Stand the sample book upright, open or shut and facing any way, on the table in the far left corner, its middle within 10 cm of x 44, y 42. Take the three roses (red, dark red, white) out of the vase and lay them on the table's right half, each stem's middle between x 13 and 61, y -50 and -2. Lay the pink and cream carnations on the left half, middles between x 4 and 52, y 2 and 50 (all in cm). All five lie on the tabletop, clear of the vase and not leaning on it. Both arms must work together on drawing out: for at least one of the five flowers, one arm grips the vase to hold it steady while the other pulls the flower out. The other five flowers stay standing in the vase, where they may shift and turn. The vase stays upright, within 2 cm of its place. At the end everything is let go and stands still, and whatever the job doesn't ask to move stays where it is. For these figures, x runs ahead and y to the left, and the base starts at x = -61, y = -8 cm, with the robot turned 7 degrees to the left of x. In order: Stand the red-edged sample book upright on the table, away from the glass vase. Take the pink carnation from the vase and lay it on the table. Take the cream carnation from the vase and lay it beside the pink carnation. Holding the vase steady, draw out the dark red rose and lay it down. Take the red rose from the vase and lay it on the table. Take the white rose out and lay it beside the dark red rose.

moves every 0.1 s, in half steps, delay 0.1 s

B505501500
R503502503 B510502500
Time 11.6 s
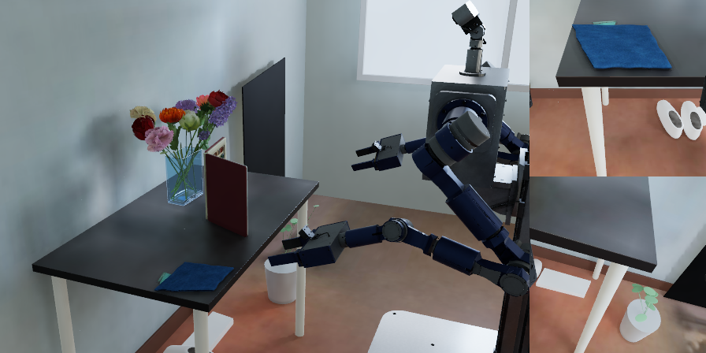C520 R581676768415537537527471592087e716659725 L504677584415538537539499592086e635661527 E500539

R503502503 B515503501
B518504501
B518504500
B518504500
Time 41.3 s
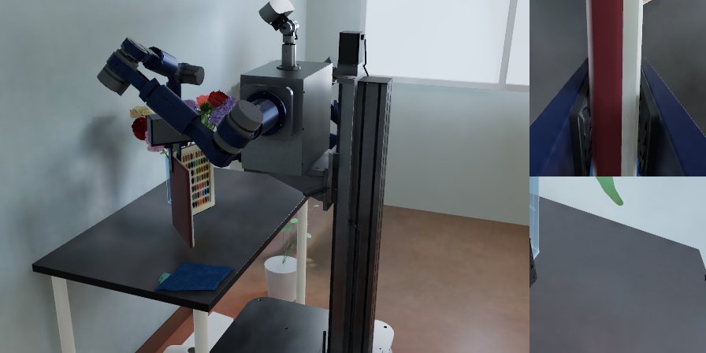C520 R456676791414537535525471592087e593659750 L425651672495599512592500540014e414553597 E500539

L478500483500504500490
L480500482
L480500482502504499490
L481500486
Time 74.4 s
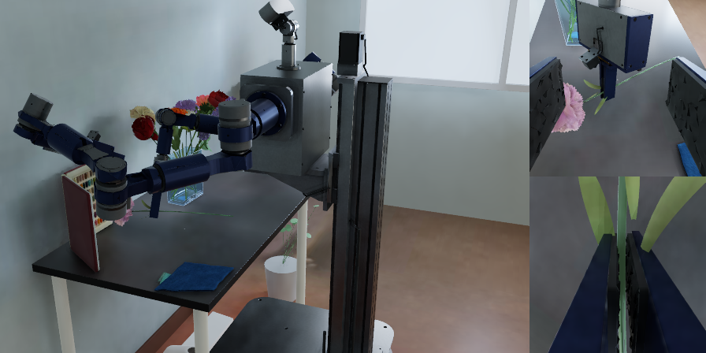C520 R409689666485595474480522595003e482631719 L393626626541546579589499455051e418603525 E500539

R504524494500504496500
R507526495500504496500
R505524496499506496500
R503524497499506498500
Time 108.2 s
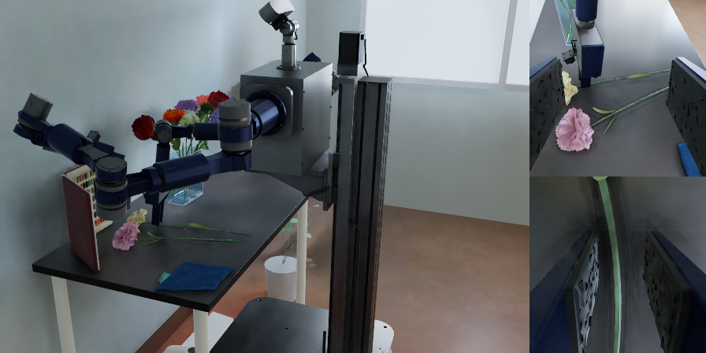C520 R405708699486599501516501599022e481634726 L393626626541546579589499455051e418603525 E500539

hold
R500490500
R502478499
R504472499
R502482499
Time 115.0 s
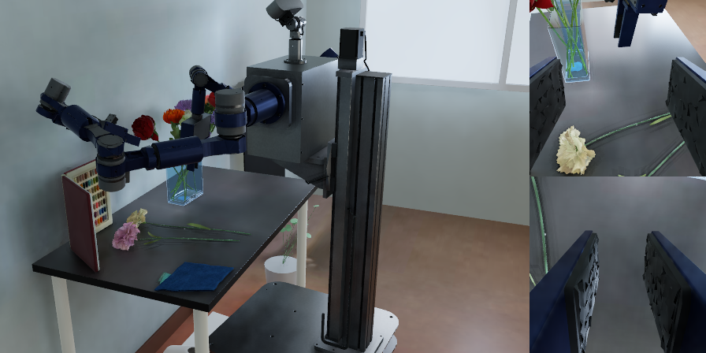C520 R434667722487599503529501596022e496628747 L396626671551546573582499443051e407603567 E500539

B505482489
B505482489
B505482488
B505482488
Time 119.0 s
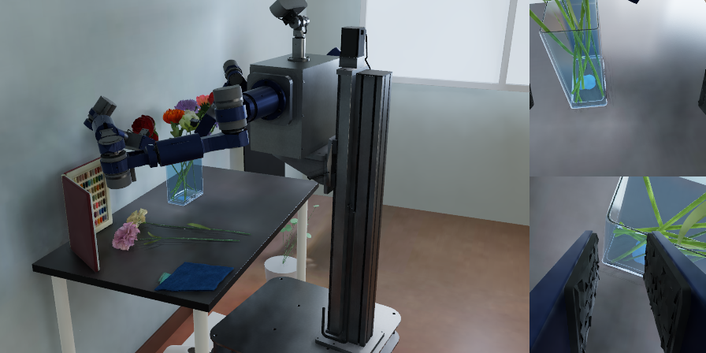C520 R430656743446583515512490599022e506639771 L408650712546550573585501447085e402610590 E500539

R497496502505494509500 L508518521
R497496502502494508500 L507520519
R495496503502496508500 L507520519502498499500
R494498501505496509500 L509518518
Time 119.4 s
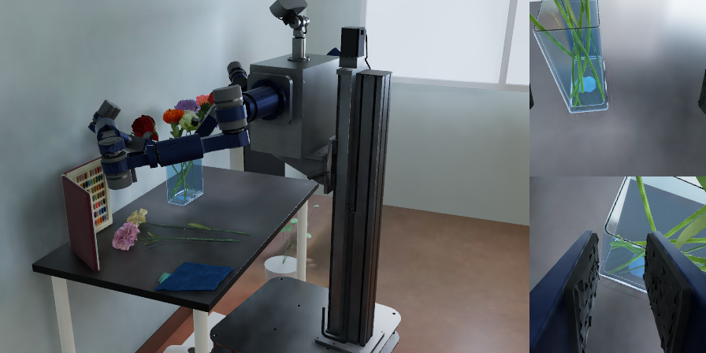C520 R429655743440579515509488599022e507641773 L410654716545549574585501447085e401612593 E500539

R496498500503496505500 L506512513
R498498501503496505500 L504512514
R497496502504496507500 L503518517
R497496502504496507500 L504520518
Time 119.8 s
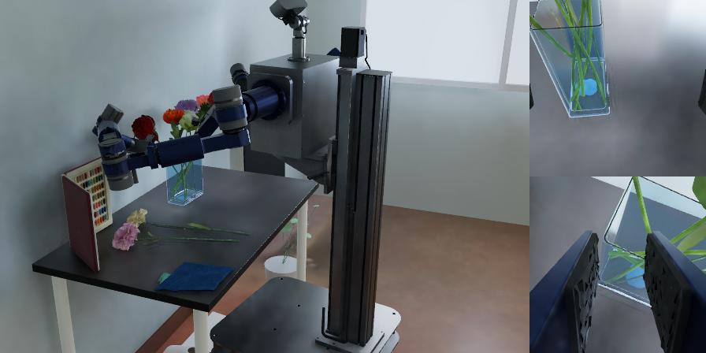C520 R428654743435575515506485599022e508642776 L411658720545549574585501447085e401614596 E500539

R497496502502494508500 L504520518
R495496503504494510500 L504520518502498499500
R495498503505496509500 L505520520
R497498502504496507500 L504522518
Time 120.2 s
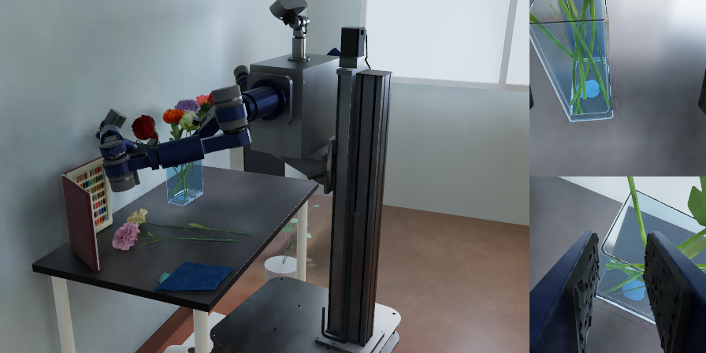C520 R427654744430570515503483598022e510644779 L412662724545548575586501448085e401616599 E500539

R498498501503496505500 L503514512
R497496502503496505500 L497514511
R497494502504494510500 L494518513502498499500
R497496502505492511500 L493522516
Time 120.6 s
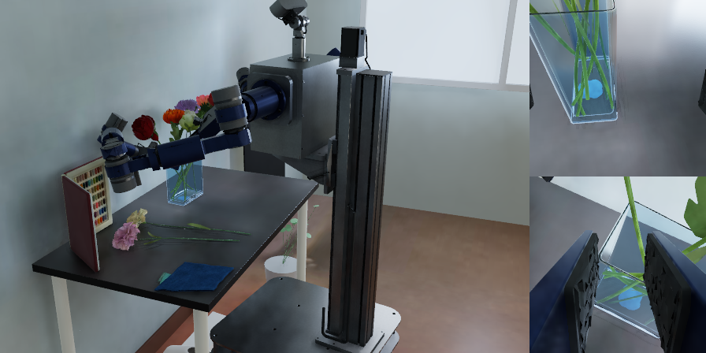C520 R426652744426566514501481598022e511645781 L411665727545548575586501449085e401618602 E500539

R495496503505492509500 L493522516502498499500
R495494503505494509500 L493522516
R497496502505494509500e512512509 L492520514501498497500
R497496502504494510500 L492518514
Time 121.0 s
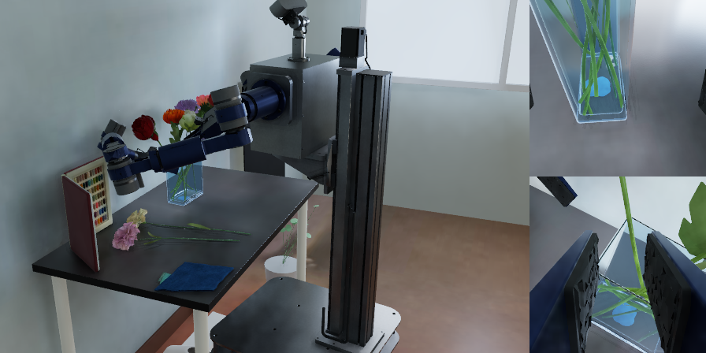C520 R425651745420559512497476597022e514647786 L409671730544547577587501450085e401621606 E500539

R497494502504492510500 L489520513502498499500
R497494502506492510500 L489520513
R497494502506492510500 L489522513502498499500
R497494502505492511500 L487520513
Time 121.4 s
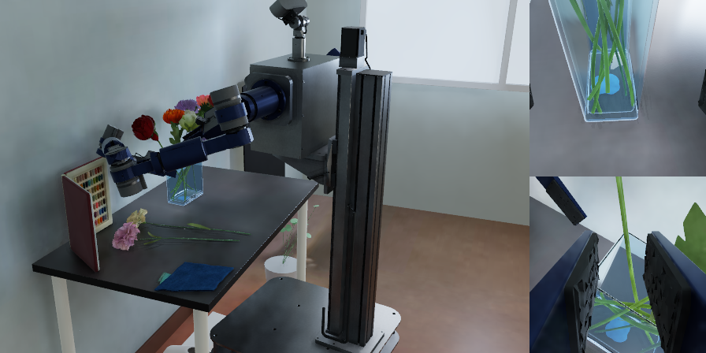C520 R424650745416553509494473596022e516649789 L407674733543546578587501451085e402623609 E500539

R498496501502494508500 L493512507
R497496502504494507500 L503510512500498500500
R494494501506490510500 L505516520
R494494501506488513500 L505516520
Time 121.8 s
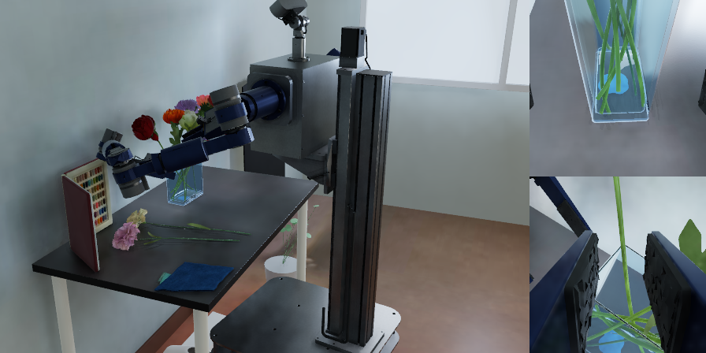C520 R423649745412547506490469595022e519650794 L406677736542545578588501452085e402625612 E500539

R497494502505490511500 L504514518
R499496503504494507500 L504510514
R491498501505494509500 L501504506
R484498500505492511500
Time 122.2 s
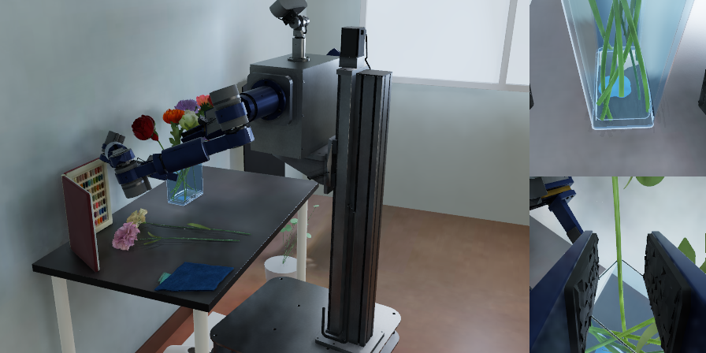C520 R422647745408540501486465593022e522650800 L407679739542546578588501452085e403627615 E500539

R483498503504492510500
R485500502505492509500
R488500500504492507500
R489500502
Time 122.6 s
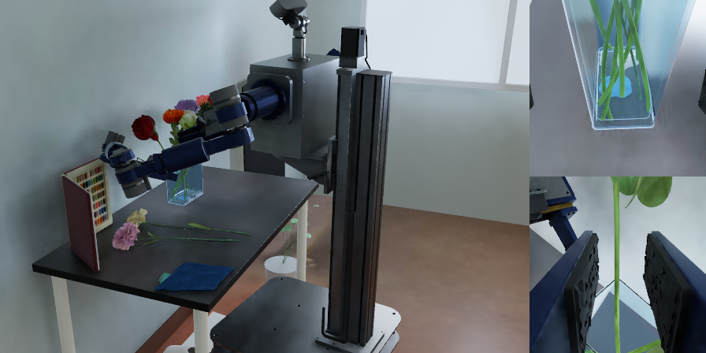C520 R419647745406533497483462591022e524650803 L407679739542546578588501452085e403627615 E500539

R489502502
R490502499501500502500e503506493
R492502498
R493502500
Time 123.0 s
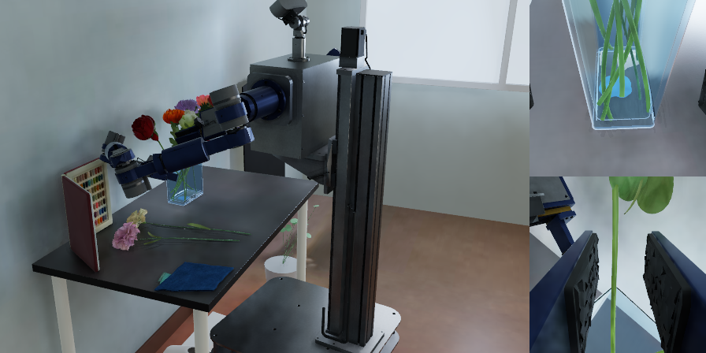C520 R417647745406533496483460590022e524650804 L407679739542546578588501452085e403627615 E500539

R493502500501498502500
R493502500
R491502501
R491502501
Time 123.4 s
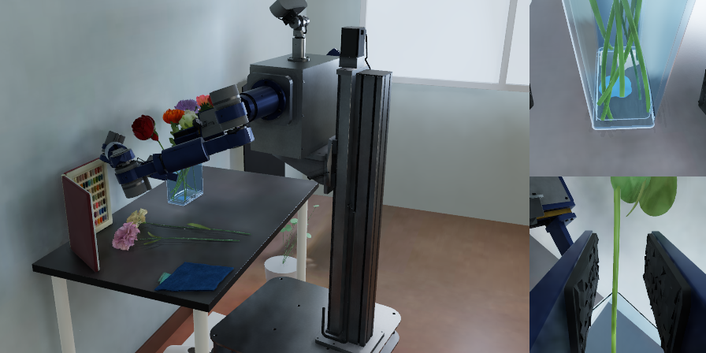C520 R415648745405532496482460590022e524650804 L407679739542546578588501452085e403627615 E500539

R493502500
R493502500501498502500
R492502498
R493502500
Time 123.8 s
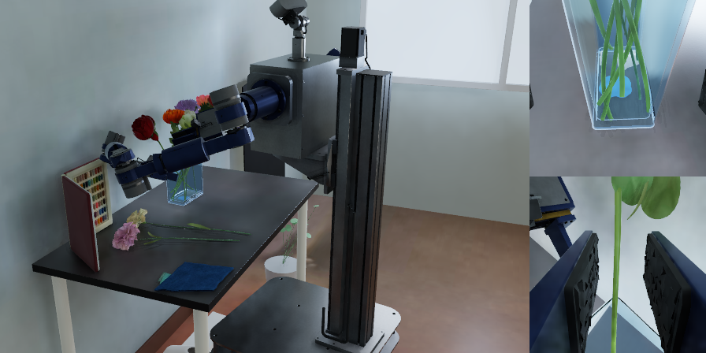C520 R414649745405532495482460590022e524650804 L407679739542546578588501452085e403627615 E500539

R496502500
hold
hold
hold
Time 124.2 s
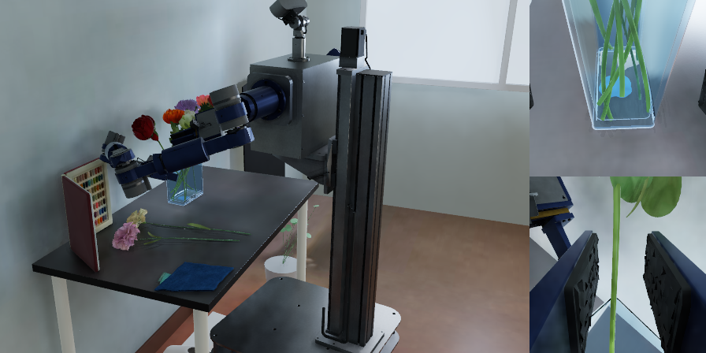C520 R413649745405532495482459590022e524649804 L407679739542546578588501452085e403627615 E500539

R491502496 L508506502501496497500
R482506494501496502500 L515510505501494497500
R477508493 L514512508
R475510497 L513512511
R475508497 L513510513499498498500
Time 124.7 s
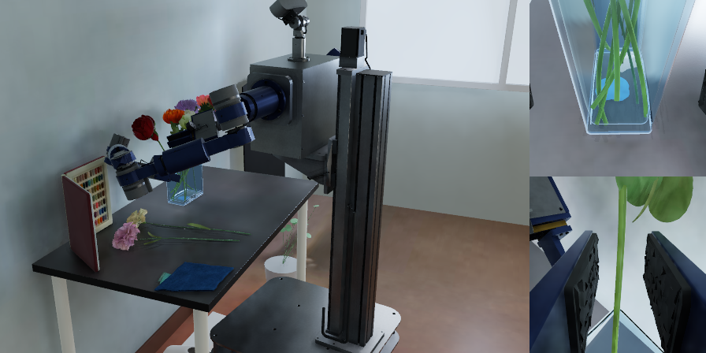C520 R408651744405531494481459589022e523649803 L409682740540545580589500455085e404628615 E500539

R476506498 L509510515
R477506497 L509510515
R480506498 L509508515
R482506497 L507508515
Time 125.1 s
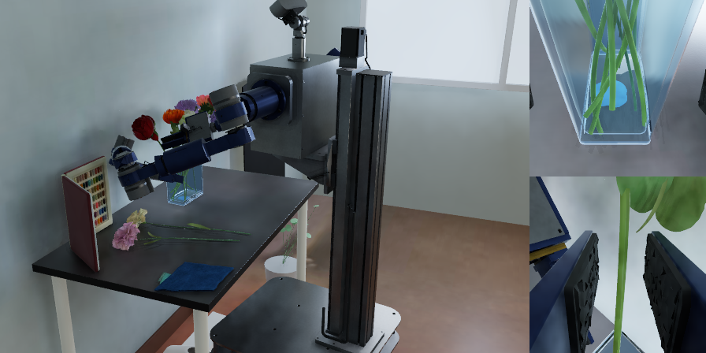C520 R404652743405531494481459589022e521648802 L412683744540545580589499455085e404629617 E500539

R483506499 L506506513
R492502498 L504504507
R495502499 L504504507
R491504501 L504506510
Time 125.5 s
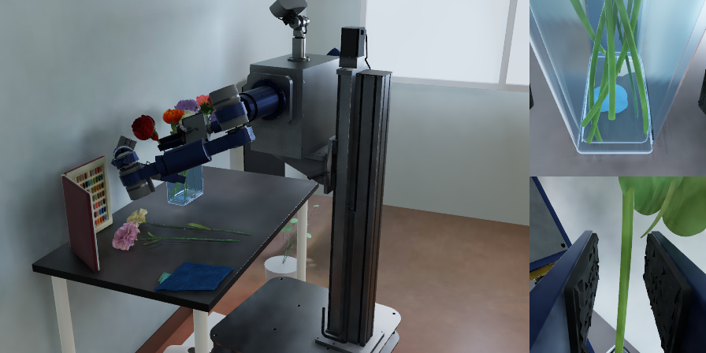C520 R401653743405531493480459589022e520648801 L413685746540545580589499455085e404630619 E500539

R491502501 L506506510
R493502500 L505506509
R495502499 L504504507
R495502499 L504504507
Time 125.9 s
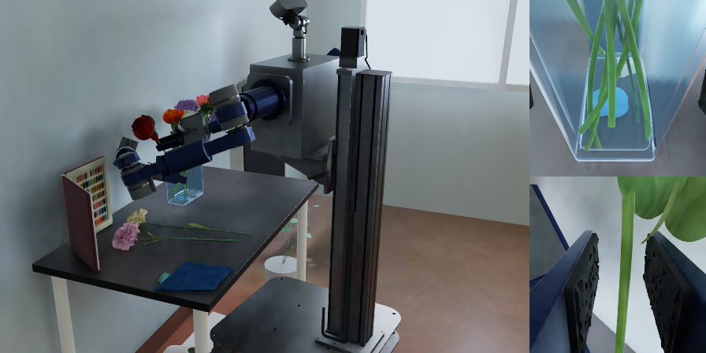C520 R399653743405531494481459589022e519647800 L414686748540545580589499455085e405631621 E500539

R495502499 L504504507
R494502501 L504504507
R496502500 L502504508
L504504507
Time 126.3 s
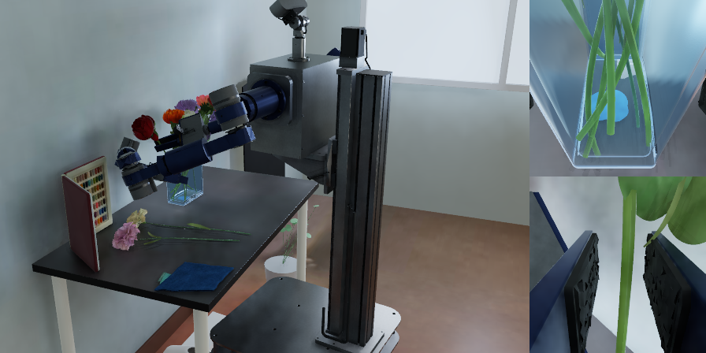C520 R398654743405531494481459589022e519647800 L414687749540545580589499455085e405631622 E500539

L504504507
L503504505
L503504505
L502504508
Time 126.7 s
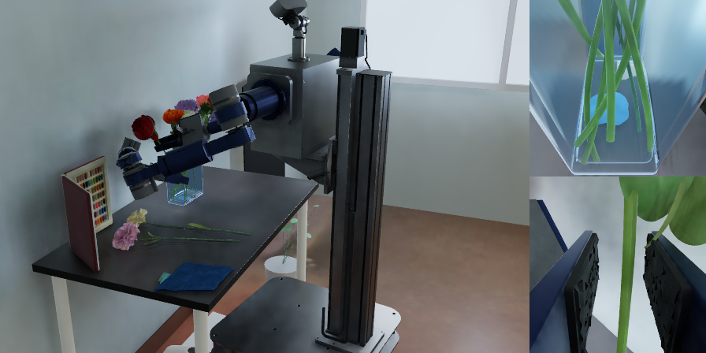C520 R398654743405531494481459589022e518647800 L415687750540545580589499455085e406631624 E500539

L504502507
L503502505
R500500500500498500483 L502502503500500500482
R500500500500498500483 L501502502500500500482
